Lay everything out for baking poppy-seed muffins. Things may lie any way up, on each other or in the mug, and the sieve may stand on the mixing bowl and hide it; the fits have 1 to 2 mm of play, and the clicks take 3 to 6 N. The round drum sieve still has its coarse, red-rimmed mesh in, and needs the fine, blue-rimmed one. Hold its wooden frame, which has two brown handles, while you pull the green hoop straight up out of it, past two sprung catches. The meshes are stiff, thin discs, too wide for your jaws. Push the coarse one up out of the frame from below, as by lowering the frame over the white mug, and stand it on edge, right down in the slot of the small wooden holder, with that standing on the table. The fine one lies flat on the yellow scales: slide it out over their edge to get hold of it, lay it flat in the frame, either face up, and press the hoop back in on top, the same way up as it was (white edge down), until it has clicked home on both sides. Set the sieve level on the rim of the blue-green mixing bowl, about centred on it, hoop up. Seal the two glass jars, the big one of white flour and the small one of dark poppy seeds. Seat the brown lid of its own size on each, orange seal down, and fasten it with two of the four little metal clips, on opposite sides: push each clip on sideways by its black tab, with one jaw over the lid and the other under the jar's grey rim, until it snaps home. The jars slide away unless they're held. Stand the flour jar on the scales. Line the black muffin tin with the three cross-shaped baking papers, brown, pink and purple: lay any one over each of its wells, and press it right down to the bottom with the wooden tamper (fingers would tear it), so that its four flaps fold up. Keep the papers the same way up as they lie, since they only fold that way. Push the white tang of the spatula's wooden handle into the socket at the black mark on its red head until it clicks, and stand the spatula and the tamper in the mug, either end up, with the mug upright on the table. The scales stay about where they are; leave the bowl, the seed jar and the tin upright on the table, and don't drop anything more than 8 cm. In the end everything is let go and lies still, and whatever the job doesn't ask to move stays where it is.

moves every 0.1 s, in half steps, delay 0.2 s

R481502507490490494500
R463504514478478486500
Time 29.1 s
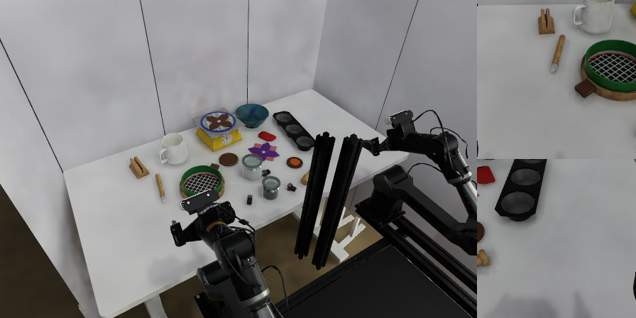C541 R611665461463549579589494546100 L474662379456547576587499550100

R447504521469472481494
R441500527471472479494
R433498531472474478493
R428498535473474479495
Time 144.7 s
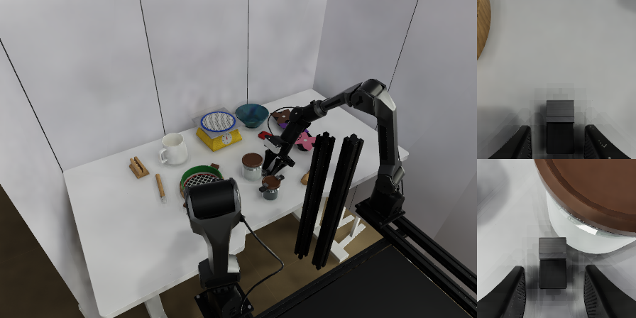C541 R528711470453582467443500582035 L492710419521582553593499464031

R497498493 L506500499
R499498494 L506500499
R499500494 L506500499
L504500498
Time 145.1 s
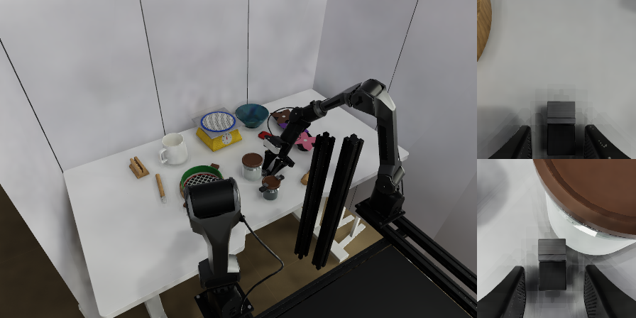C541 R528711470453582467443500582035 L492710419521582553593499464031

R499500497500500500466 L503500499501502498469
R500500500500500500466 L502500501501500498469
R500500500500502500481 L502500501501500498483
R500498500500502500486 L500498500501500498486
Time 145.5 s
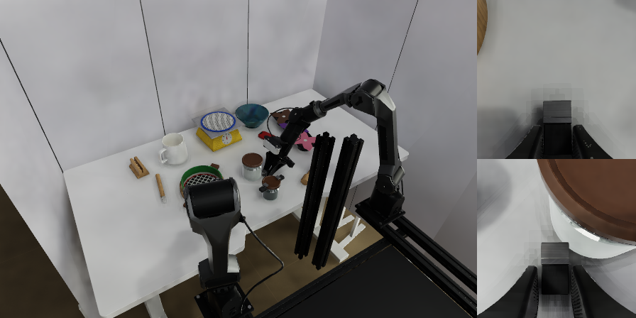C541 R528711469453582467442500582017 L492710419522582553593500463016

R510468504500502500486 L499468502500500500486
R519436507500502500486 L499436502500500500486
R538424500502504501490 L501430532502508501490
R551426494502506501490 L505442560502520501490
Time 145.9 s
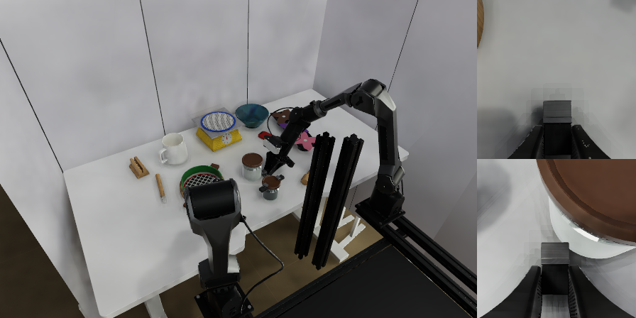C541 R529708469453582467443500582015 L493707418523582553593499462015

R555440492502506501490 L509456572504526500490
R534448510500510500490 L513464577503530499490
R514448530500512500490 L514466579503534502490
R503454537500512500490 L513470570503532502490
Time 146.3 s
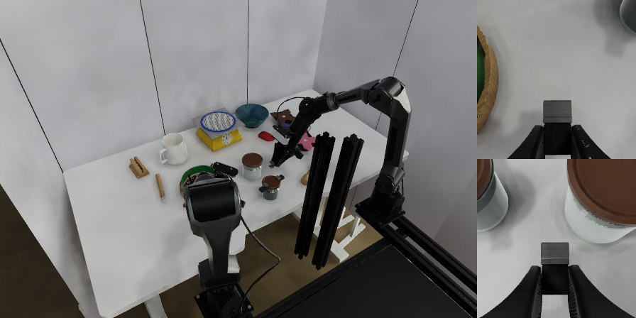C541 R535699468451581470446498584015 L494700427528581551589498454015

R476476539500506500490 L513476570503534502490
R452500539499500497490 L514478572503536502490
R449516532 L512480564503532502490
R469514519 L510484563503532502490
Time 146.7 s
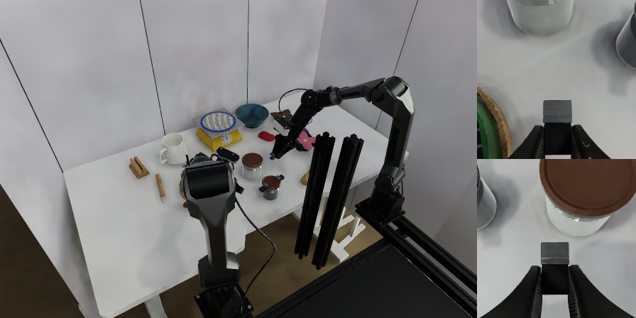C541 R533694474449581472450498587015 L496697439537581545579497439015

R490504505 L509488557502532504490
R498496503 L508490555504530505490
R499494502 L506490539505522503490
R499496502 L505492534503518502490
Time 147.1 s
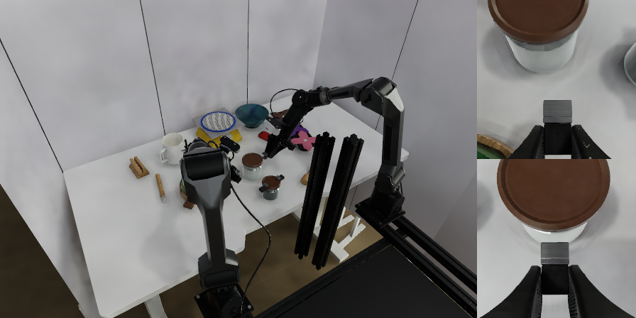C541 R528697477450582471450500587015 L497695449545581538567497426015

R499496502 L504494531503518502490
L504494528503516502490
L503494525503516502490
L504494524503514502490
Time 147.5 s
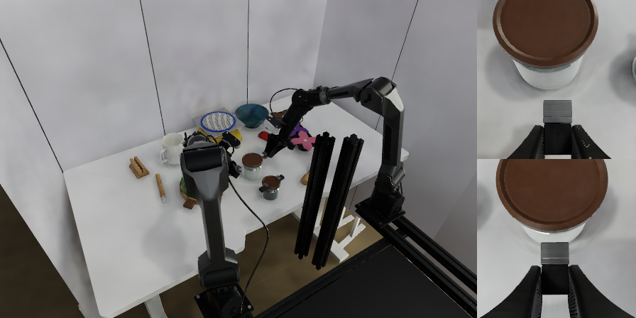C541 R528696477450582471450500586015 L498696455548581533559498419015

L504494524503514502490
L504494524503512502490
L503494521503510502490
L503492514503508502490
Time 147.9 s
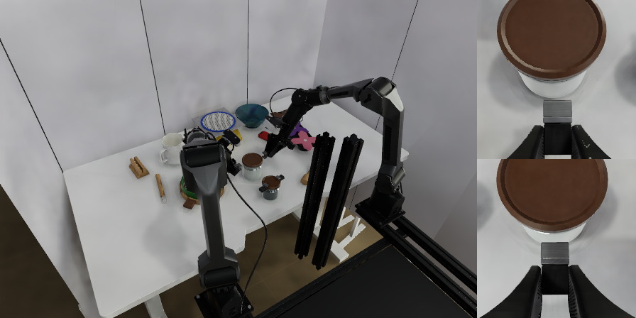C541 R528696477451582471450500586015 L498696457550581530554498416015

L502492508503506502490
L501492506503504502490
L500492507
L500492507
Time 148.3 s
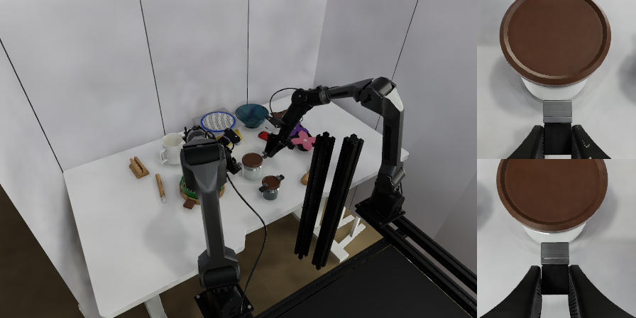C541 R528696477451582471450500586015 L498696459551581528551497414015

L501492506
L501496503
hold
hold
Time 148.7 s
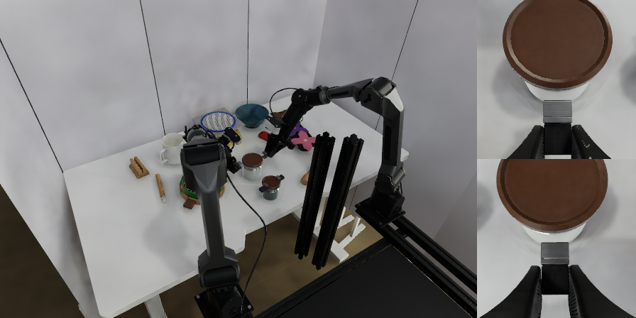C541 R528696477451582471450500586015 L498696459551581528550499414015

hold
R495500497499498502490 L505500503
R488502493 L510500506
R487502490 L514500508
R486500492 L511502509
R487498494 L508502510
R486496496 L508502510
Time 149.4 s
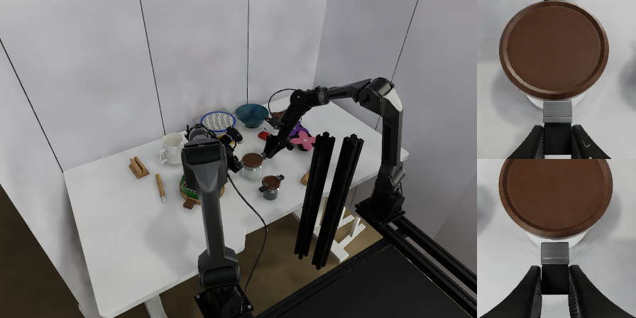C541 R527697476451582470448500586015 L500695460551581528549500413015

R486496496 L510500511
R486498496 L510498511
R484500495 L513498513
R483498494 L515498514
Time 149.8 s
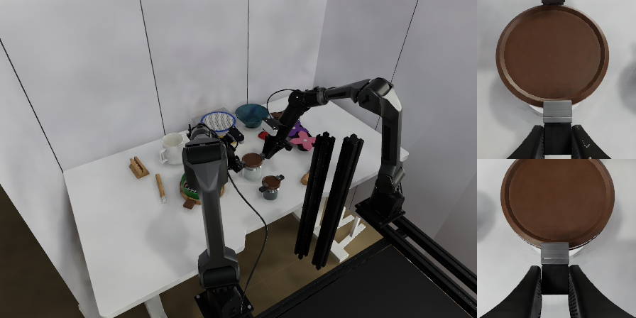C541 R526697475451582470448501586015 L501696460551582527548499412015

R484498495 L515498514
R487498494 L513498510
R491498499 L506496509
R491498499 L505496508
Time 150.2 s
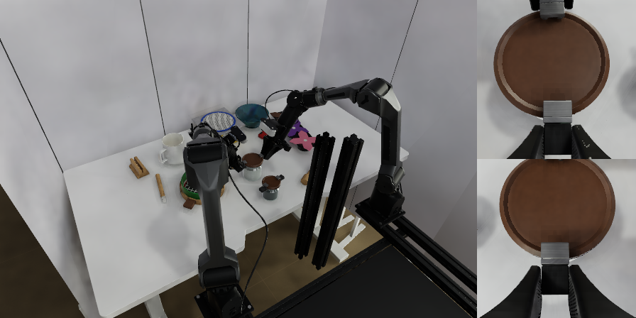C541 R525697474452582470448501585015 L502696461551582526548499412015

R491498499 L505496508
R493498500 L505496508
R494498499 L505496508
R494498499 L505496508
R494498499 L505496508
R495498497 L504496505
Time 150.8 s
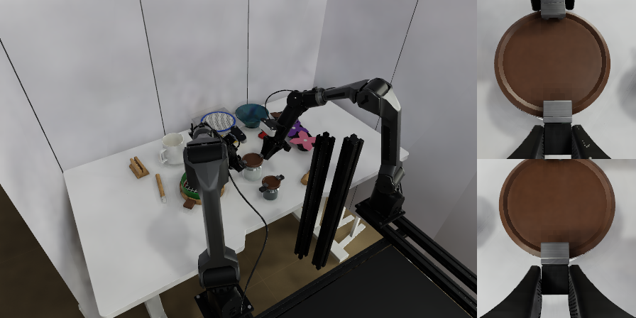C541 R524697474451582470448501586015 L502696461551582527549498413015

R495498497 L505498503
R496498495 L505498503
R496498495 L505498503
R501498498 L502496501
R504498500 L498496499503498499490
R503498499499500502518 L498498499503498499517
R503498499499500502518 L498498499503500499517
R504498500497502501513 L498498499503500499513
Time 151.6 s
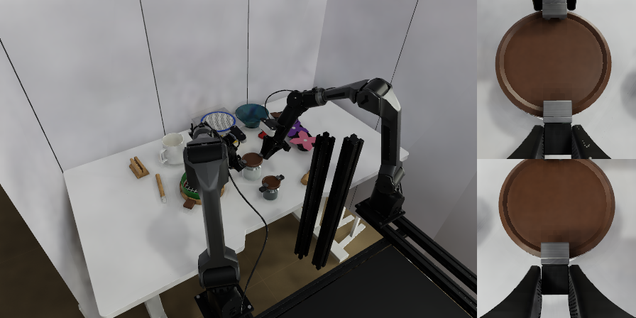C541 R524697475451582470449500586017 L502696462550582528550499413017

R508502505 L493500493
R511502505 L492502490
R508502505 L492502490
R508502503 L494502491
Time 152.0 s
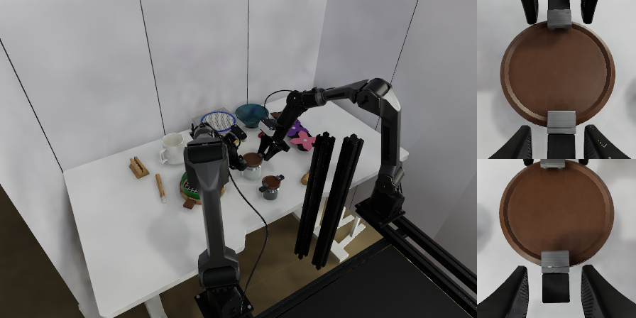C541 R523696474450581470449500586032 L503695463551581529551500414031

R514486508 L486486489
R519468512 L480470487
R523454512 L476458485
R523446512 L476454482
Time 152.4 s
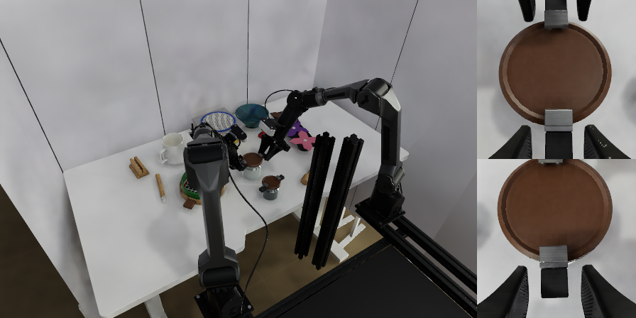C541 R524696475450581470450501587032 L502694462551581530550501414031

R497438505502500501500 L461462468496490502505
R473434497501502503500 L444474453493478503505
R456430491501506503500 L433484444493472503500
R440446486500508504500 L431498440492470502505
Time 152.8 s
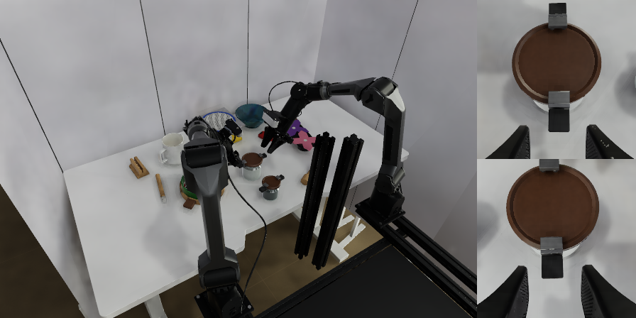C541 R525688477449581470450501587032 L498687459549581532553501415034

R427462485500510504500 L431504440493468503505
R420478488497512505500 L430508442493468503500
R416492490497514505495 L429514444494468506505
R413500493499516506495 L429518444495468504505
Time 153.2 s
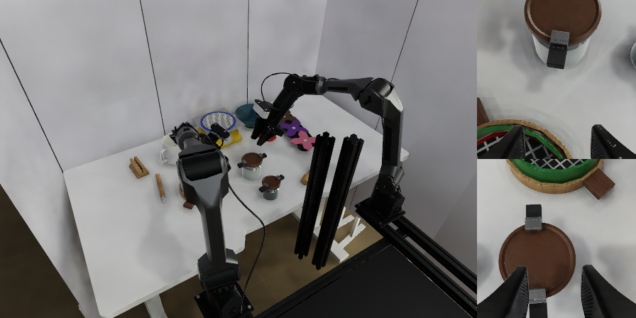C541 R515679475445579472454499589032 L488685449543582537566499425040

R410502493499516506500 L432522443495468504500
R412506494499516506500 L432528443493468503500
R412510494499516506500 L432532446495468504500
R412512494500514507500 L432534446495468504500
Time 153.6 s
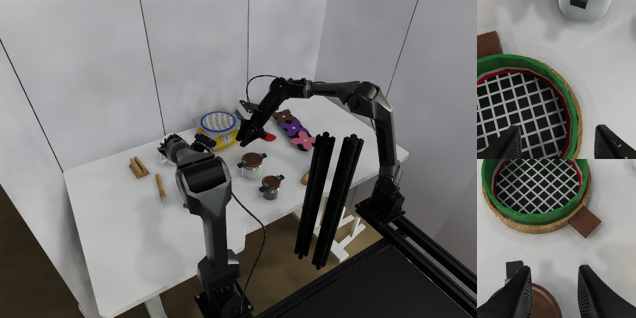C541 R499680472440576475462501593028 L475688438534584542580499439044

R413520495499514509500 L434540447496470502500
R416524495499514509500 L437542449496472502500
R424524497500514507500 L446540454496476502500
R443518497501510506500 L459530467498482503500
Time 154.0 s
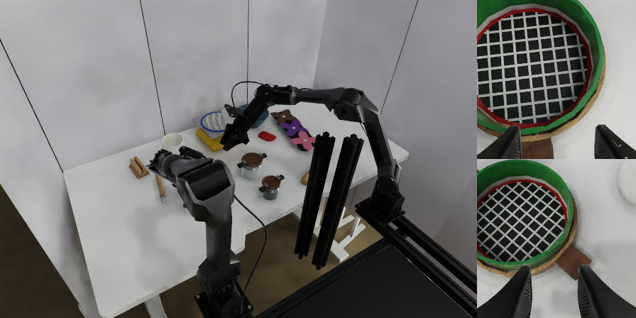C541 R487683471436574478468501595028 L466693430526585545588498453044

R456520499501508506500 L476516482499490502500
R466524502502506504500 L490508494
R470524503502506504500 L495504497
R474520500501506503500 L498504496
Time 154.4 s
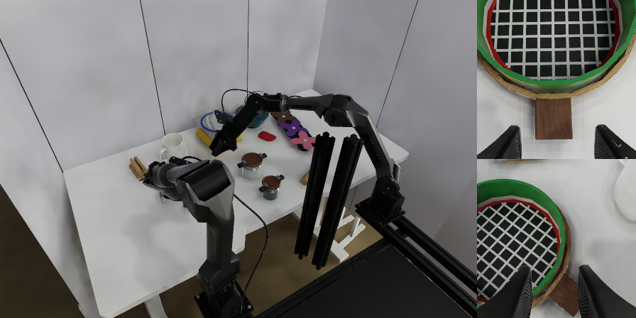C541 R478689470433572481473501596028 L460697426520586547592499462044

R477514500 L498504496
R477510500 L499504497
R479508499
R481508500501502506500
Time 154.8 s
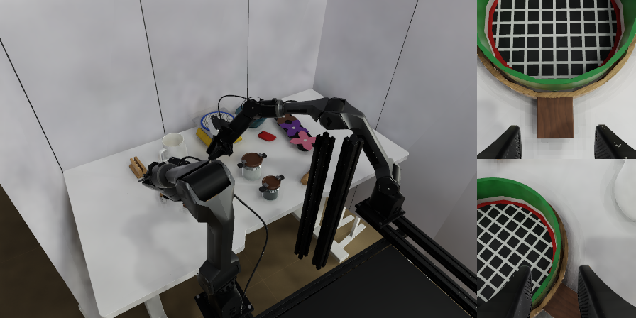C541 R476693470433572482475501597028 L460698425520586547592499462044

R481508500501504506500
R482506498
R488504497
R492502497
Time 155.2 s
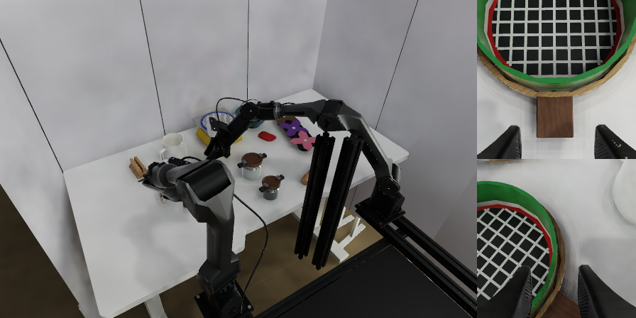C541 R474695470432571483477501597028 L460698425520586547592499462044

R494498499
R494498499
R494498499
R494498499
R494498499
R496498500
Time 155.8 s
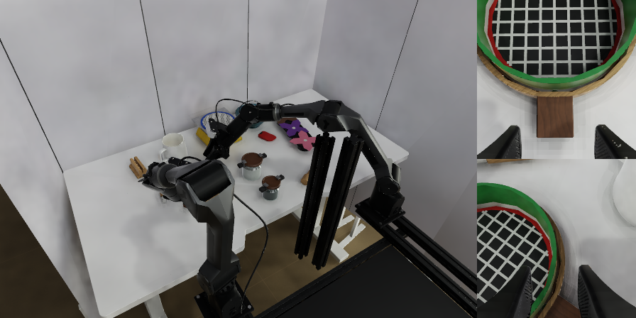C541 R473695469432571483477501597028 L460698425520586547592499462044

R497496501
hold
hold
hold
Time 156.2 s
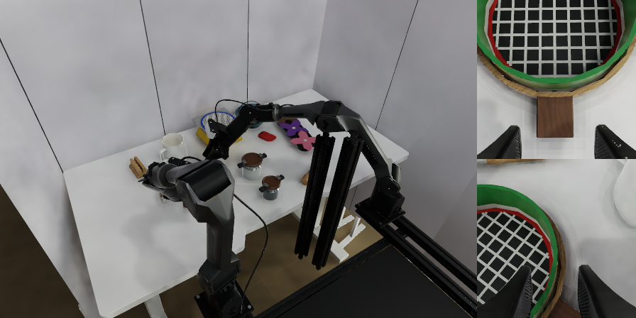C541 R473695469431571484477500597028 L460698425520586547592499462044

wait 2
R483524497 L504528509
R468548494 L508556521
R462560493 L510566525
R472554492 L510552525
R478538493 L508536521
R487518499 L508518514
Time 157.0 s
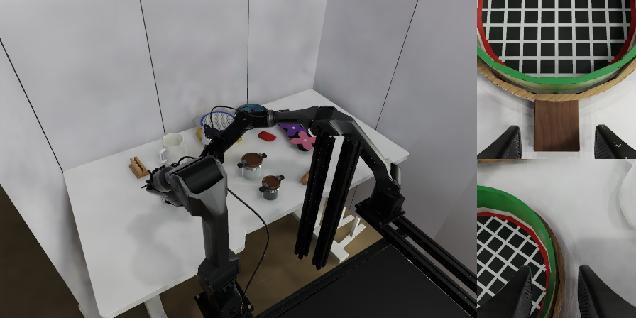C541 R468702468431571483477500597028 L460706427520587546593499463044

R494506501 L506508509
L506502506
L507500504
L507500504
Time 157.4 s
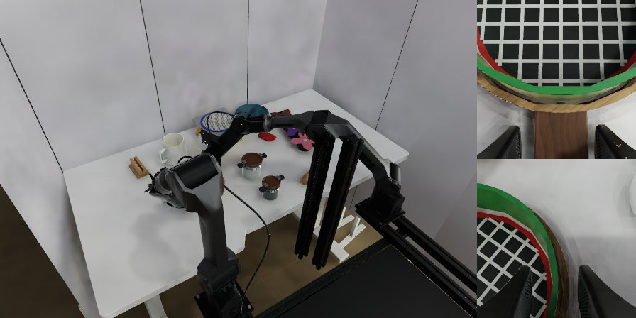C541 R466705468431570483477500597028 L460710429519586547593500463044

L507498504
L505498503
hold
R501502503500500500473 L502500501500502500460
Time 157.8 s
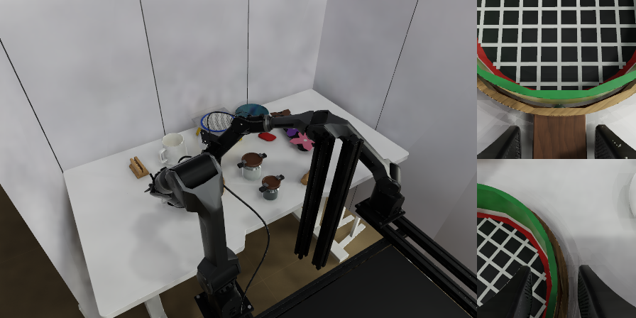C541 R466705468431571483477500597028 L461710429519586547593500463044

R502502501500500500473 L500500500500502500460
R502502501500500500488 L500500500500502500470
R504506500501498498495 L500498500500502500471
R506504499501498498495 L500498500500502500471
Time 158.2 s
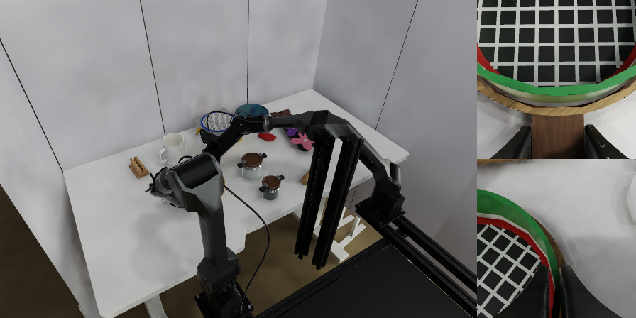C541 R465704467430570484478500597006 L461710430520586547593499462030

R506502499501498498495
R506494499
R504488498
R504482498
R504476498
R503468499
R501462498
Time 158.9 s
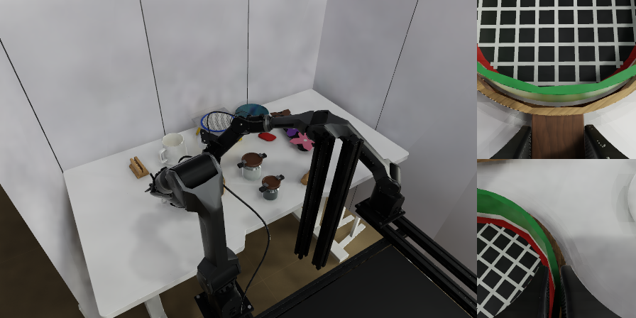C541 R466705467431571484478501597006 L461710430520586546592499462030

R500452500
R498442499 L494500501
R497438501 L494500501
R496434500501500506495 L494502501
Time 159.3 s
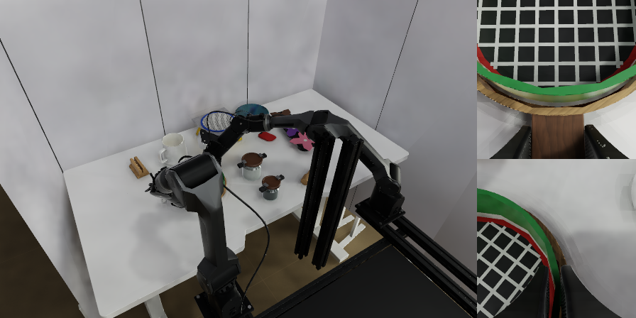C541 R467705467433572483477501597006 L462709430522586546592498461030

R493432500500500507495 L496502500
R493428500499502509495 L494502499
R493428500498502511496 L494502499
R496436500497504508496
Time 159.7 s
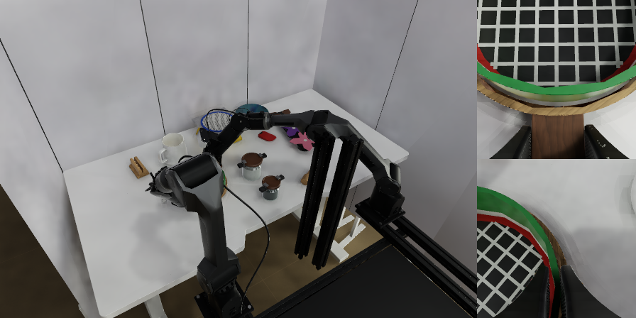C541 R467701467434573483475500597006 L462709430521586546592499460030

R496450500499504506496 L504500498
R494458501499504506496 L504500498
R494462501499502506496
R494464499499502506496 L504500498
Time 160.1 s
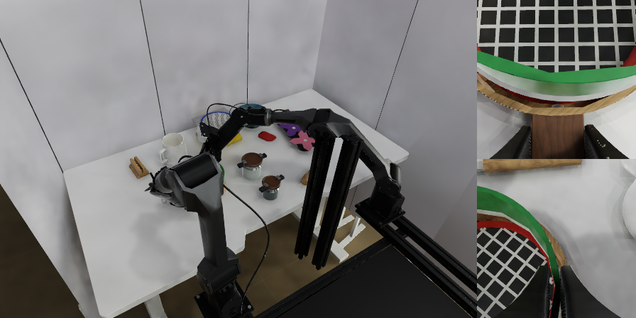C541 R467697467433572483476500597006 L461709430520586547592500461030

R494466499499502506496 L504500498
R494466501499502506496 L503500499
R496470500
R496478500
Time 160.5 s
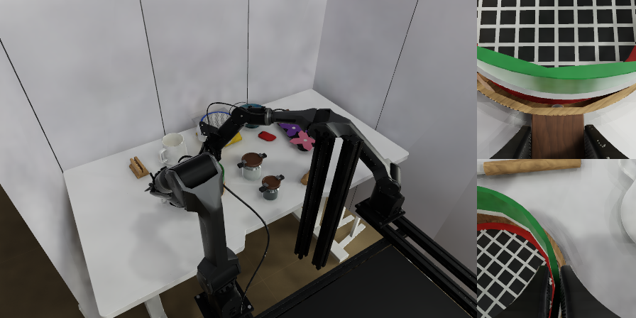C541 R466696467433572483476500597006 L461710430520586547592500461030

R498490499
hold
hold
hold
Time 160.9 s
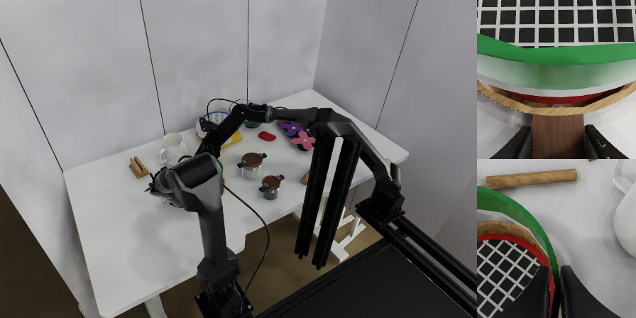C541 R466693467431570484476499597006 L461710430520586546592500461030

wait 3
R514490523500504500496 L502484501
R527478547500510500496 L502468501
R535468569500512500496 L499452502
R528474560502510501496 L495456504
R533474556500510500496 L493468507
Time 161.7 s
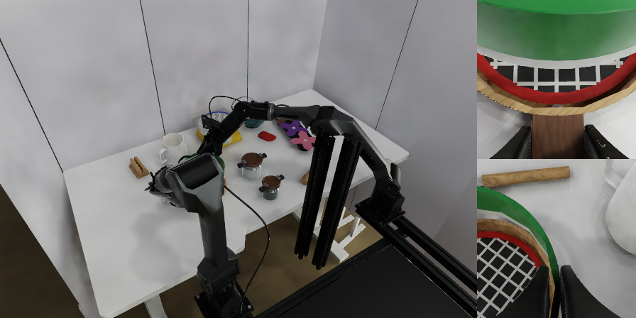C541 R469689473430570486480500598006 L462707429522587545592497461030

R539474555500510500496 L494482506
R545470561500510500496 L493486507
R531478545502508501496 L491486506504500505490
R534478547502508501496 L491486506504500505490
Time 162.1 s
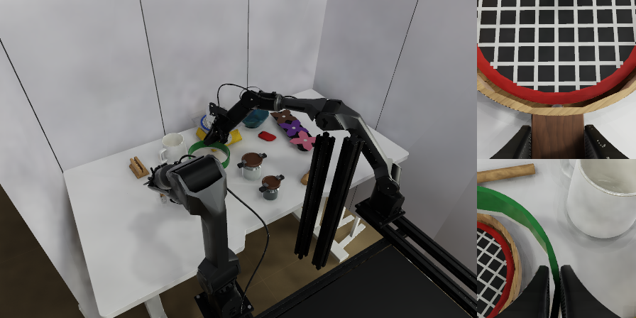C541 R473685481429570490486500599006 L462705429522587545592497461030

R541476552502510501496 L494490506
R548472558502510501496 L497494505
R535478546502508501496 L496498502
R538478545502508501496
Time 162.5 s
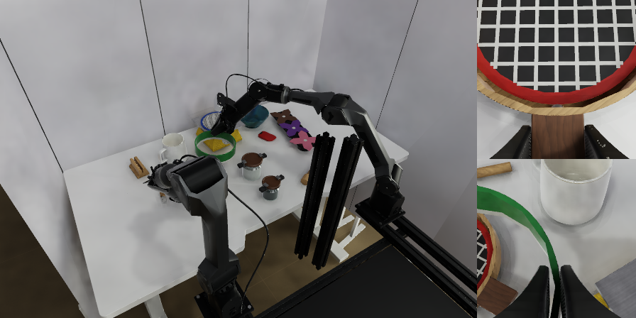C541 R481679490428569495493499600006 L462704429521586546592499461030

R547480546501510498496
R555476551501510498496
R541482540503508499496
R545482542503508499496 L494474510505496503490
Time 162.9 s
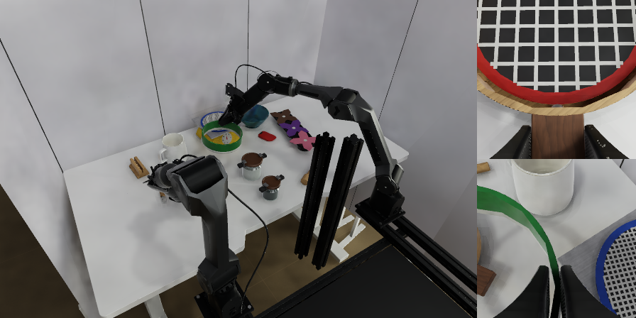C541 R486675497427569499498499600006 L461703430520586546592499461030

R552482542502508501496 L488450519509494508490
R559478546502510501496 L484430525513490510490
R545484538502508501496 L493450519508494505490
R548484537501510498496 L493458526504492500490
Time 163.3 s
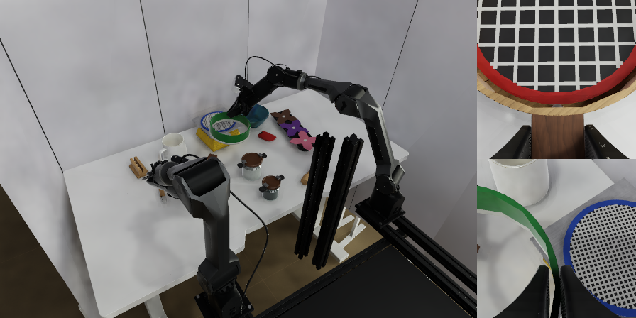C541 R494671504427568504504498600006 L459698431516585550593504464030

R555484537501510498496 L488460535501488498490
R566480539501512498496 L481450545501484498490
R550488533501508498496 L487468532499488497490
R551488532501508498496 L485476535498484496490
